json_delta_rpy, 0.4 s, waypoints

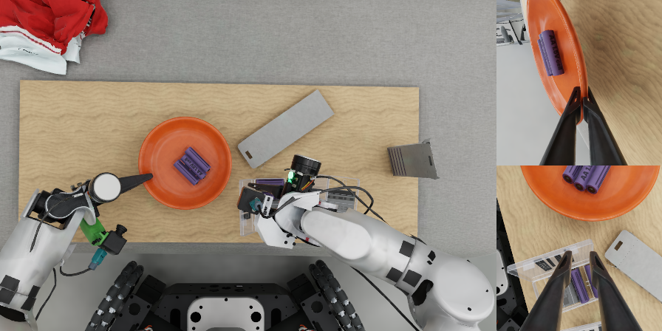R 248 -30 98, 20 60 -77, 96 -26 5, 18. L 257 143 72, 31 -77 -56, -23 51 -83, 4. Camera 287 7 830, 0 -4 -100, 4 -100 4

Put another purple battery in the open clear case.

{"right": {"position": {"x": 13.6, "y": 94.6, "z": -1.6}, "rotation": {"roll": -3.2, "pitch": 4.0, "yaw": -26.9}, "grip": 0.42}, "left": {"position": {"x": -0.1, "y": 0.1, "z": -0.2}, "rotation": {"roll": 0.0, "pitch": 0.0, "yaw": 0.1}, "grip": 0.00}}
